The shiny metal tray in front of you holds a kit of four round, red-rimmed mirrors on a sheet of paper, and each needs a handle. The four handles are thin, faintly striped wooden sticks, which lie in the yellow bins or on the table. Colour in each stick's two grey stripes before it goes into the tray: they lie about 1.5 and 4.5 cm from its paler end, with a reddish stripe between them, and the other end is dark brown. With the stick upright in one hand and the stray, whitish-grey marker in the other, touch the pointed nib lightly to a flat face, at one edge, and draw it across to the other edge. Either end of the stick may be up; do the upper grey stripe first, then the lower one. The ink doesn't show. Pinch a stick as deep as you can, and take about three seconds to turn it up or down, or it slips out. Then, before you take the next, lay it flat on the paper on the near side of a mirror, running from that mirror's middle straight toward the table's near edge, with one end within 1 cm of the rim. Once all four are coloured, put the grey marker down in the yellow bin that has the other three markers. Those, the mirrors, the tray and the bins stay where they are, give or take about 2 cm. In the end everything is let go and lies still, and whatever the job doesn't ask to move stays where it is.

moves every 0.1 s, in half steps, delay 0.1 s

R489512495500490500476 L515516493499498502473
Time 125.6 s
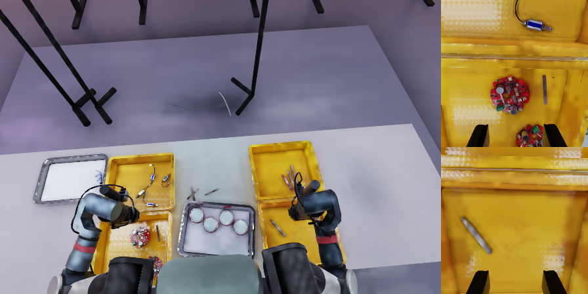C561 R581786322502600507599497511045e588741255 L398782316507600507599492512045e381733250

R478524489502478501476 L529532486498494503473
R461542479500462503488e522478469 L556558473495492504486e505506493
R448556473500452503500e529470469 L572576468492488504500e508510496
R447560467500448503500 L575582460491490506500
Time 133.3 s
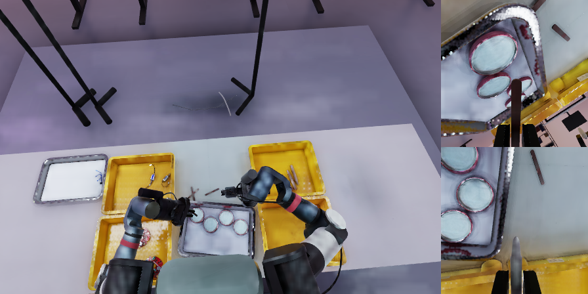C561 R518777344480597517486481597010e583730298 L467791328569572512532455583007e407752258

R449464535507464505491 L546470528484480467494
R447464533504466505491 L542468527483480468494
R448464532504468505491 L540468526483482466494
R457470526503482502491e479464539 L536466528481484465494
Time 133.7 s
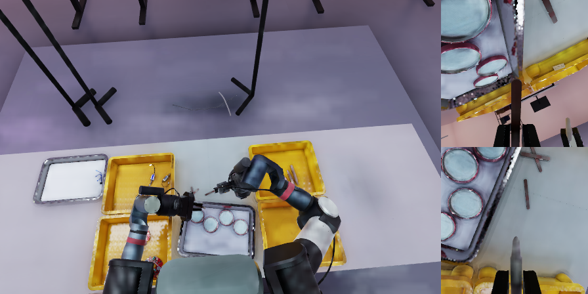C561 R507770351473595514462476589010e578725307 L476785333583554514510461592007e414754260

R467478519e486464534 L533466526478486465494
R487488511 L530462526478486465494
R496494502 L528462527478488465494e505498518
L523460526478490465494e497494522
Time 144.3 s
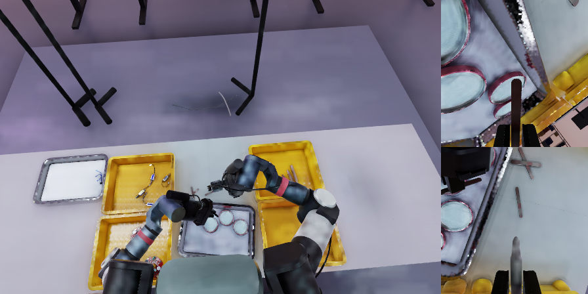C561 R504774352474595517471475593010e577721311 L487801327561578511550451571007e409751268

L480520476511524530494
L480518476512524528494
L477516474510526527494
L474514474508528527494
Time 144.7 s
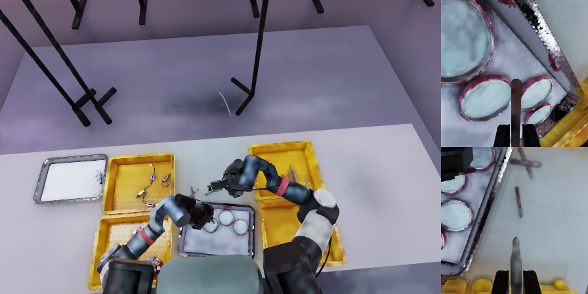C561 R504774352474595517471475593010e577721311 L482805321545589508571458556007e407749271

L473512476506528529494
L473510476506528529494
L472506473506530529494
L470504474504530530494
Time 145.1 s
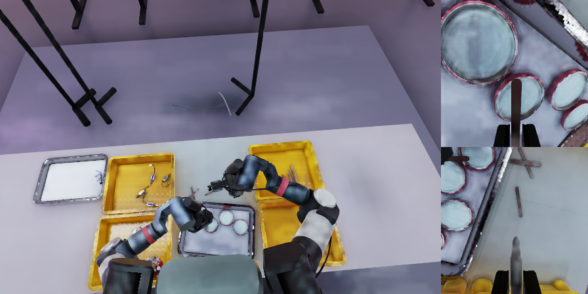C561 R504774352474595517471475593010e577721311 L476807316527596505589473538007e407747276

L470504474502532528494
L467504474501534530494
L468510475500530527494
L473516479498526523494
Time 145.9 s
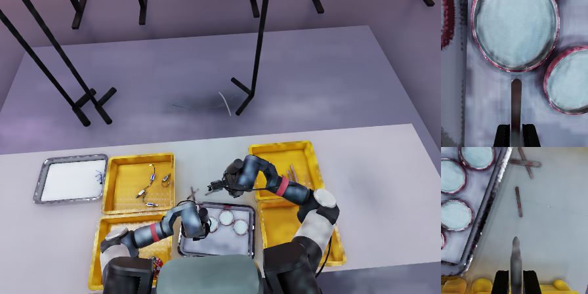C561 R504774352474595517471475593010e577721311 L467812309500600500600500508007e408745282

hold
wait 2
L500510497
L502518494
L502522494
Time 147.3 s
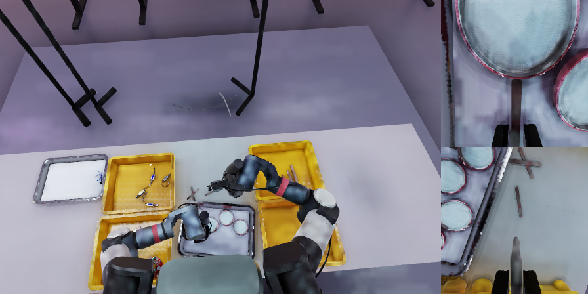C561 R504774352474595517471475593010e577721311 L467818308500600500600500509018e409745282

hold
hold
hold
hold
hold
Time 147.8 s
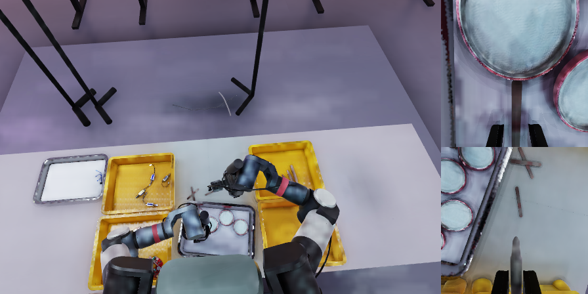C561 R504774352474595517471475593010e578721310 L467818308500600500600500509018e409744283

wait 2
R521500495 L500474507
R542500488 L498448513
R573502480 L492442563501494498500
R595502474 L485446604501488498500
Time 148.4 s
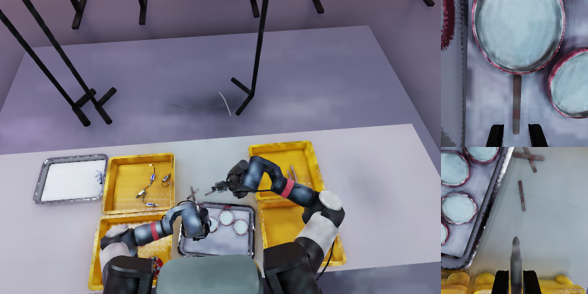C561 R512774349473595517471475592010e585718305 L467810312500600499599500510018e409742287

R607502470 L478466631504484501500
R607502470 L480484633503484500500
R583504476 L482494629500484500500
R562504482 L482498629500484500500
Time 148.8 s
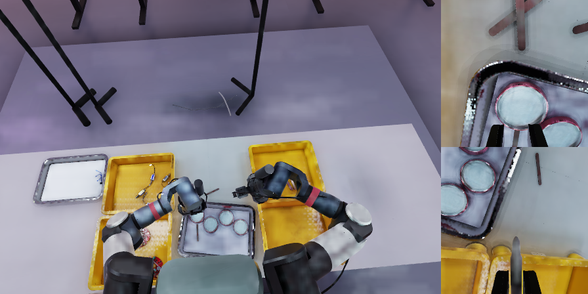C561 R532774344474595517471475592010e599711295 L461806339500600500598500521018e413736297

R529500491 L488504600501488498500
R510500497 L494508571501492498500
L499508533
L503500510
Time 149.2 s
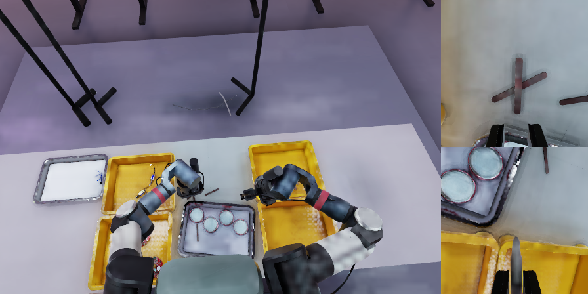C561 R536774343474595517471476593010e603708291 L459808355500600500596500527018e421732304

L503500500
L503498500
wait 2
L498518516500502500500
L495536531500504500500
L496546527
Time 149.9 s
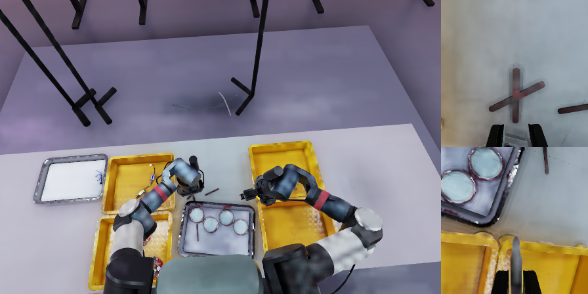C561 R536774343474595517471475593010e603708291 L458811358501600500597499526018e425731305

L497550518
L500534507
L500514500
L503506500
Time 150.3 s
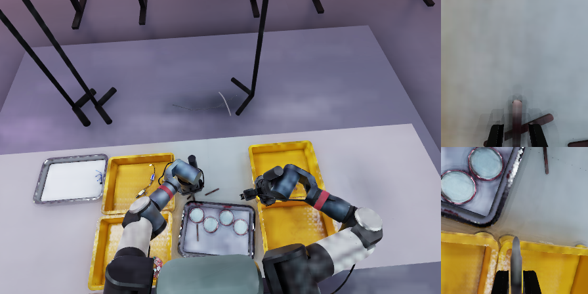C561 R536774343474595517471475593010e603708291 L458818361501600500597499526018e432730306

L500506500
L500504500
hold
hold
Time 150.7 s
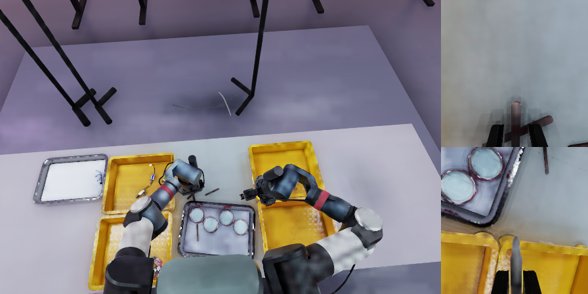C561 R536774343474595517471475593010e603708291 L458819361500600500597500526018e433730306

hold
hold
L500502497500502500482
L500502497500502500482
L497504498499500502494
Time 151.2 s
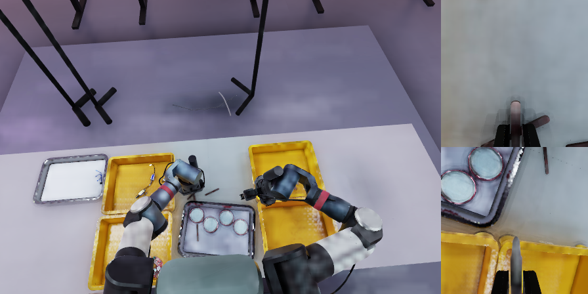C561 R536774343474595517471475593010e603708291 L459819361501600500597499525007e433730306

L497502498499500502494
L497502498499500502494
L497502498
L497502498
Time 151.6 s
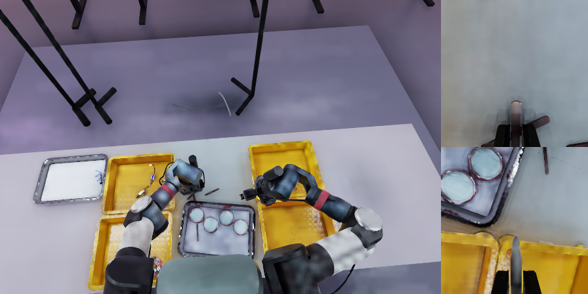C561 R536774343474595517471475593010e603708291 L459819361500600500597500525007e433730307

L497502498
L497502498
L497502498
L497502498
L497502498
L497502498
L497490498
L497476498
L502456501502498497494
L506444502503496495494
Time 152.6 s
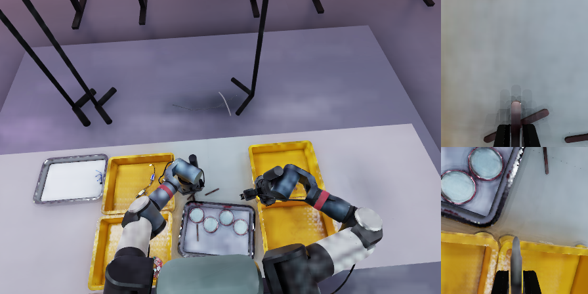C561 R536774343474595517471475593010e603707291 L459814360501600500597499526007e429730306

L518456498502488487494
Re501484506 L531472495503480478494
Re503482507 L532488493501476474494
L532494493500474473494
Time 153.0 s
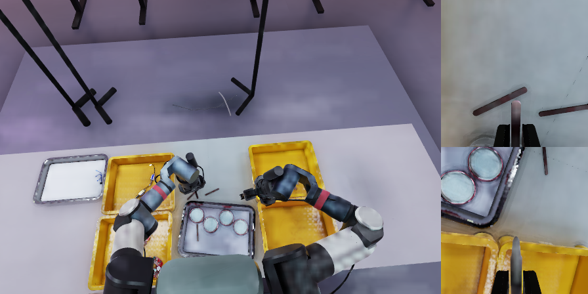C561 R536774343474595517471475592010e603706291 L464807360514599503591486538007e422732304

L533494491500474473494
L536494491500474473494
L535494493498474472494
L533492491496476470494
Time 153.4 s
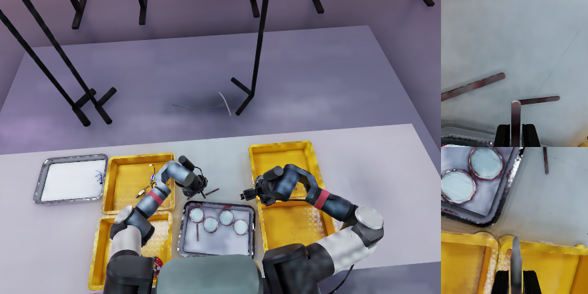C561 R536774343474595517471475593010e603706292 L472807358533594506577469556007e419736299

L531488490494476471494
Re501484506 L531484490492476470494
Re501482506 L532480493492476470494
L531480490491476471494
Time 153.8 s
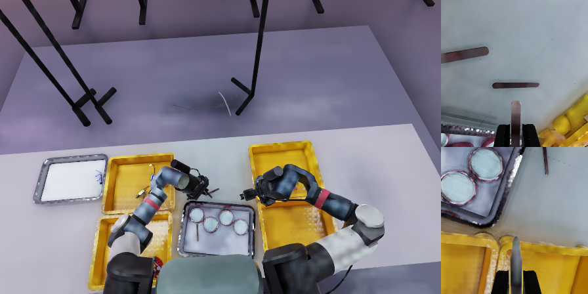C561 R536774343474595517471475593010e603704292 L478804356551585509558458570007e416740293

L530476489489478470494
L527474490489478468494
L523470492489478468494
L523470489486480468494
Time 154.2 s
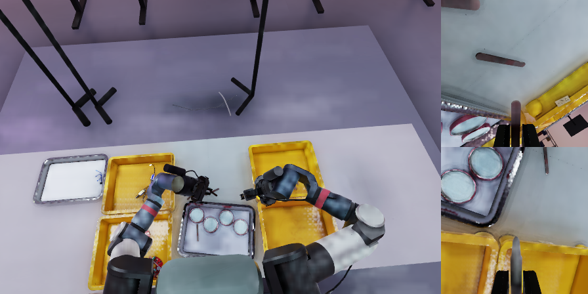C561 R536774343474595517471475593010e603704293 L484799354568573512535454582007e416744287

R488498504 L520466489485482470494
R474496509500498500491 L518464488485482470494
R454492516500494500491e473514535 L515460489484482467494
R443490518500494500491e464518543 L512460486481484467494
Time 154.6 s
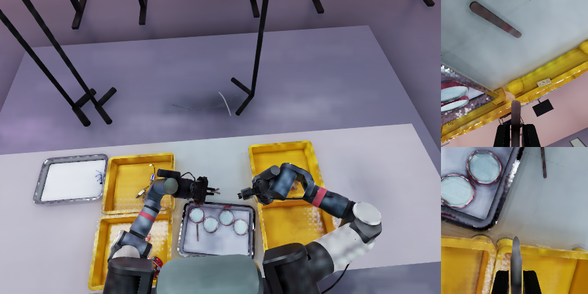C561 R531773344474595516470476592010e600706297 L488792351581557514513459590007e415748282

R435486520502494501491 L508458489481484467494
R433488521502492501491 L506454487481486467494
R433488521502492501491 L502454484479488468494
R436488521500492500491 L499452484480490466494
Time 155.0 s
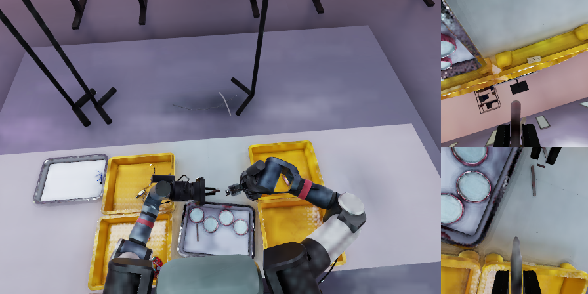C561 R518771348473595516465475590010e591710305 L489783348591538516495473596007e416750276

R436488521500494500491 L496450485480490466494
R436488521502494501491 L492450484477492467494
R448490515 L490454486480494469494
R463492511500496500491 L489458487482496473494
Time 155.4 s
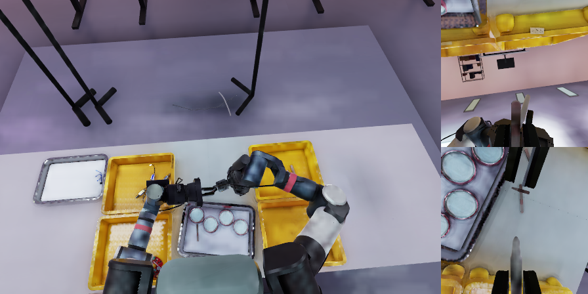C561 R506769352472595515462475589010e582713312 L488773345597518517484491598007e416752271

R481498506 L491470489487498481494
R493500503 L493478493492498487494
L496488495497500493494
L498494499e490496500
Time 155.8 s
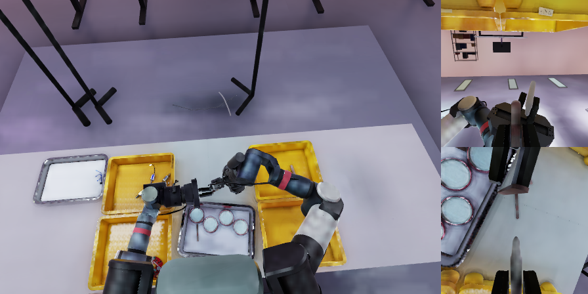C561 R503768353472595514461475589010e578713314 L487768343598509517483500599007e416753269

Le489496502
hold
hold
hold
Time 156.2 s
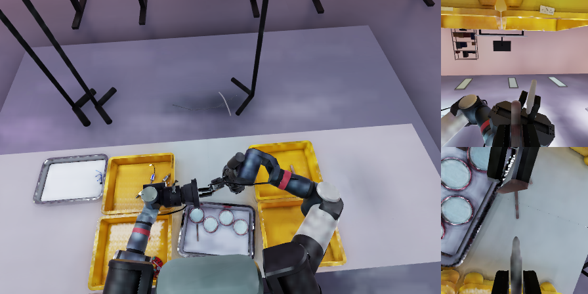C561 R503768353472595514461475589010e578713314 L487768343598509517483500599007e415753269

R491500491
R483498483
R476496475
R474494474
R478496479
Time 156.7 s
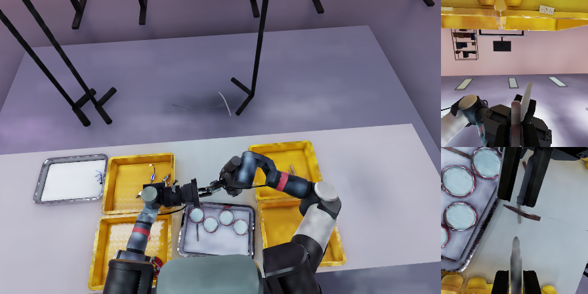C561 R499768348472595514461476589010e576714315 L487768343598509517483500599007e415753269

R483496486
R486498492
R488498496
R493498500
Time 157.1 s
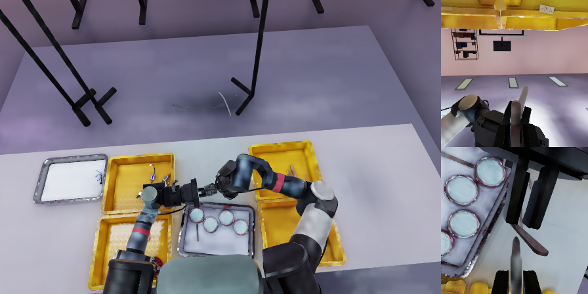C561 R496767346472595514461475589010e574715316 L486768343598509517483500599007e415753269

hold
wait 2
R500500503
R502500504
R500500503
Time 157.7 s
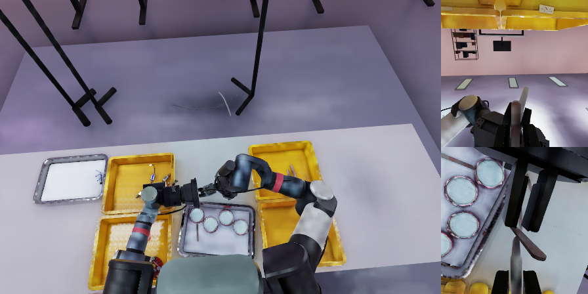C561 R496767347472595514461475589010e574715316 L486768344598509517483500599007e415753269

R498500503
R498498503
R498498503
R498500503
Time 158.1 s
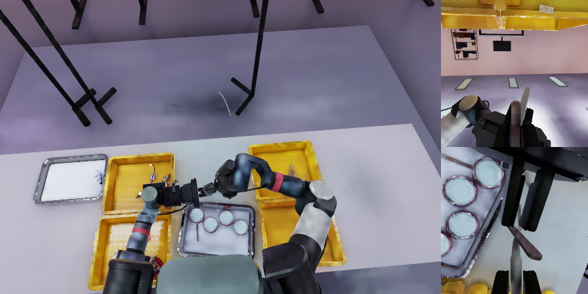C561 R496767347472595514461475589010e574715316 L486768344598509517483500599007e415753269

R498500503
R498498503
R498498503
R498500503
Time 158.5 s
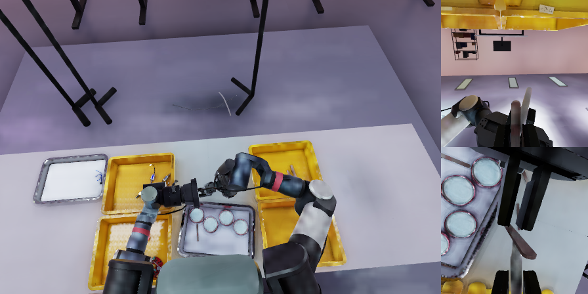C561 R496767348472595514461475589010e573715316 L486768343598509517483500599007e415753269

R498500503
hold
hold
hold
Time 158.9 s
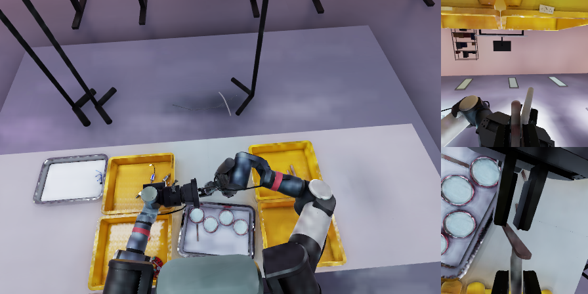C561 R495767349472595514461475589010e573715317 L486768343598509517483500599007e415753269

hold
R499498502
R499498504
R500500507
R500500507
R508508503
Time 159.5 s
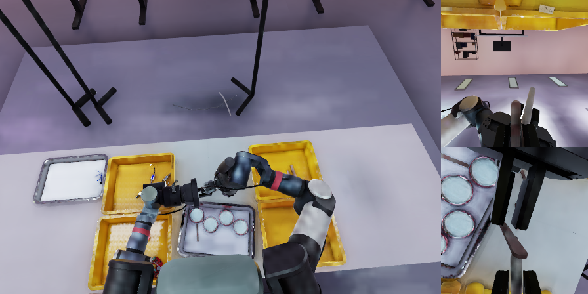C561 R495767350472595514461475589010e573715316 L486768343598509517483500599007e415753269

R516518499
R516538487
R507552476
R499534480
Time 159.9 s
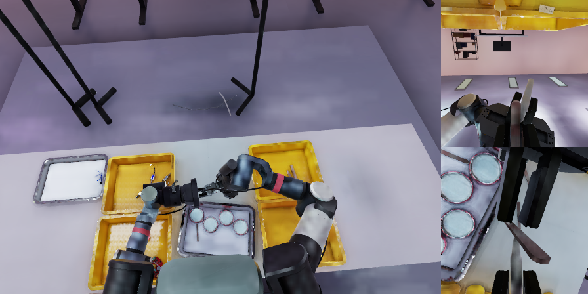C561 R497774347472595515461475589010e574717315 L486768343598509517483500599007e415753269

R493508493
R490496503
R493498503
hold
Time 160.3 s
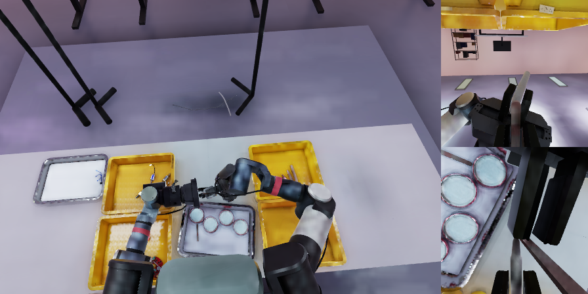C561 R495774346472595514461475589010e574718314 L486768343598509517483500599007e415753269

hold
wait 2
R496500502
R495500504
R495498504
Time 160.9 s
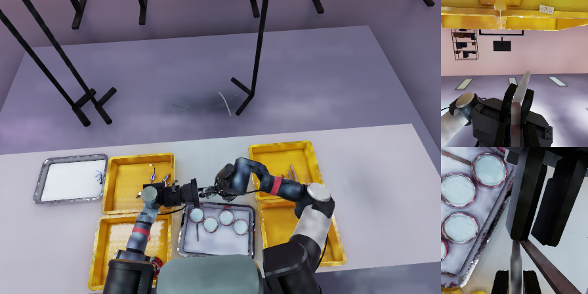C561 R495775347472595514461476589010e573718315 L486768344598509517483500599007e415753269

R496498502
R496498502
R497496505
R497496505
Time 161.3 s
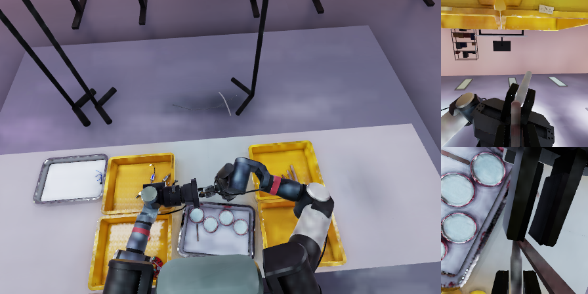C561 R495775348472595514461476589010e573718315 L486768344598509517483500599007e415753269

R497498505
R497498505
R497496505
R496496502
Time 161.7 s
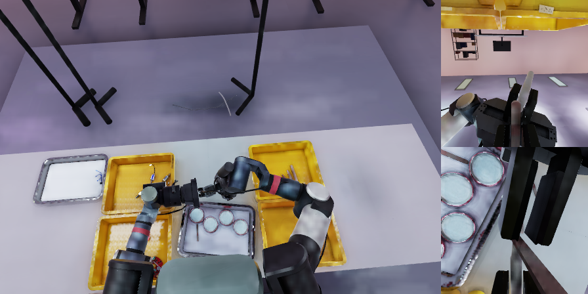C561 R495775348472595514461476589010e572718315 L486768344598509517483500599007e415753269

R496498502
R497498500
R497496500
R497496500
R497498500
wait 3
R498498503
R495498507
R496498509
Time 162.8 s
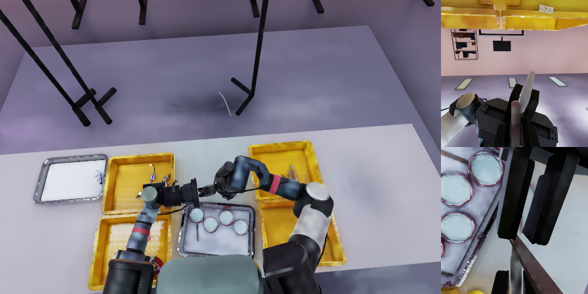C561 R494774349471595514461475588010e572718315 L487768343598509517483500599007e415753269

R506502509
R513504509 L503506500504500505494
R520504509 L508512496506500509494
R524506507500504497491 L515524489511500515494
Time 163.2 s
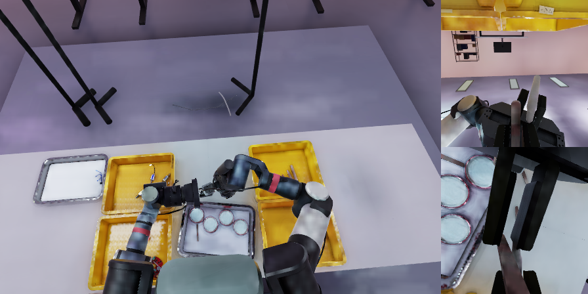C561 R494774350471595514460474588010e572718315 L488769343598511517483497599007e415753269

R524506505500508497491 L519536484515502523494
R525502506501510498491 L521548478519506528494e484498491
R528502505501510498491 L519550477522506531494e483496490
R534506504500512497491 L517546476521508532494
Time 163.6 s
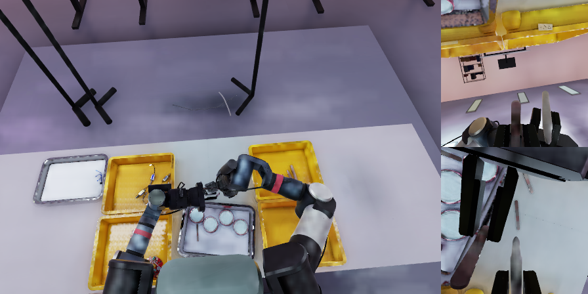C561 R498774351472595516465474590010e575717314 L492777340595527517489479597007e414753267

R534504504500512497491 L516544474522510531494
R529504504500510497491 L515542476521510529494
R522504503500508497491 L512540476519512528494
R516504502 L507538476519514528494
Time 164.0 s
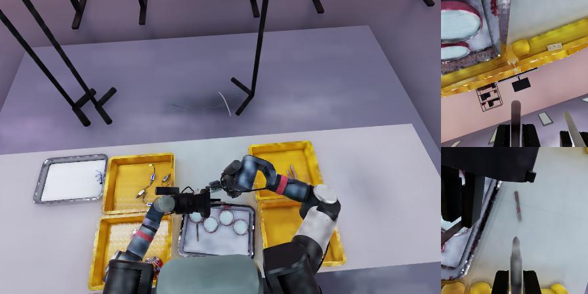C561 R502774351473595517471475592010e578717313 L496786335588545515503463593007e412752267

R512504501 L506536477521514529494
R510504503 L506534477519514528494
R510504503 L505532476518514527494
R510504503 L500530476518516527494
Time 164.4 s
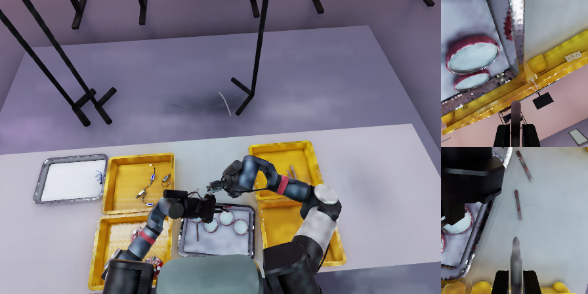C561 R503774351473595517471475592010e578717313 L497793330578561514521453586007e411752267

R506504502 L498528474515518528494
R504502501 L496526478515520528494
L496524478515520528494
L493524475515520528494
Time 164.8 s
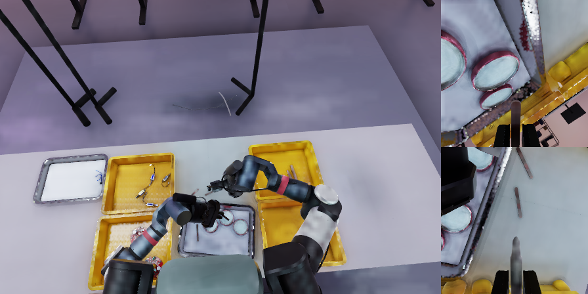C561 R503774352474595518472475593010e578717312 L496799325566575511543450575007e411751269

L494522474513522526494
L491520474512522528494
L488518475512524528494
L487516474510526527494
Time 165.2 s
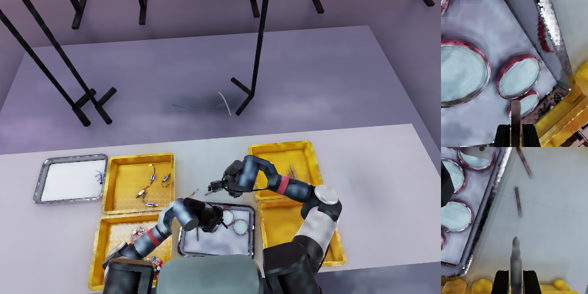C561 R503774352474595518472475593010e578717312 L495804319551586509565455562007e412751273

L486514475509526529494
L484510474508526527494
L485508472508528527494e516498516
L484506471506530529494e519498518
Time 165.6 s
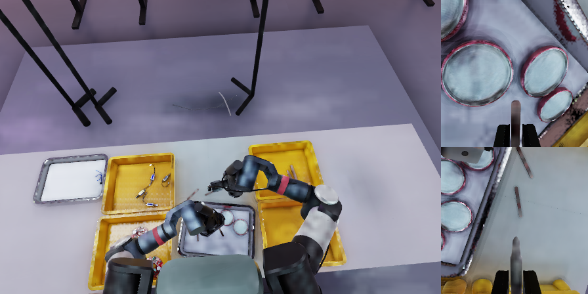C561 R504774352474595518472475593010e578717312 L491806313533594506584468544007e414749277

L485504470505530528494
L482502470504532530494
L479502468501534530494
L482508473499532526494
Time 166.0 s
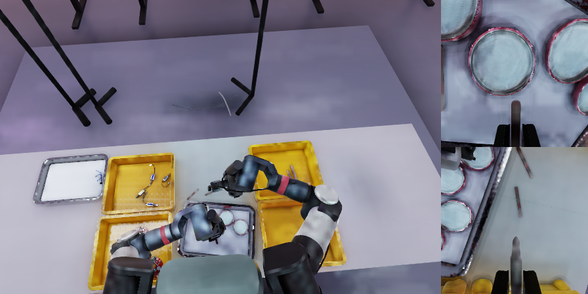C561 R504774352474595518472475593010e578717312 L487807306512599502597488522007e419749282

L481516475499528526494
L489524485498516516494
L496528495501506506494e502490518
L496518499e495488518
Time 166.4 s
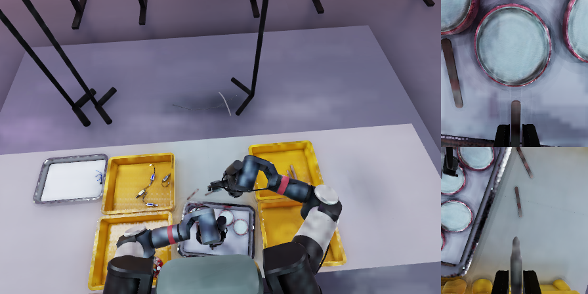C561 R504774352474595518472475593010e578717312 L485812302501600500600499509007e422748285

L493506503
hold
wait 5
L501508498
L500518497
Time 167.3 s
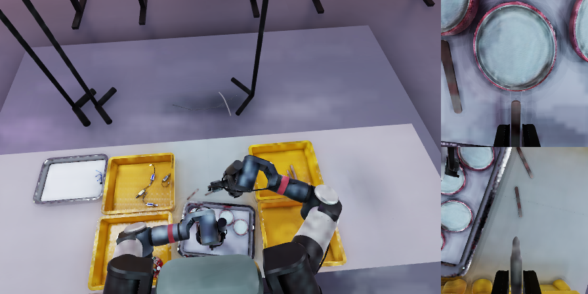C561 R504774352474595518472475593010e578717312 L484813302500600500600500509007e421747287

L500522497
L501522496
L501516496e501496506
L500510497e500494510
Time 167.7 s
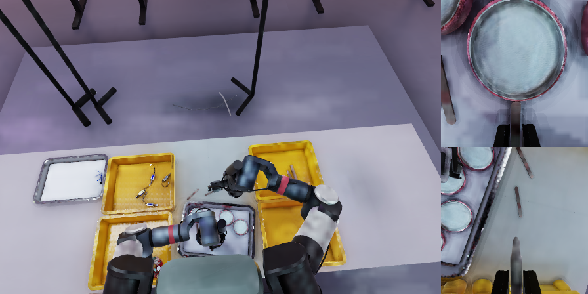C561 R504774352474595518472475593010e578717312 L484817301500600500600500509007e422747286

L499504502
hold
L502500501498502499514
L502500501498502499512
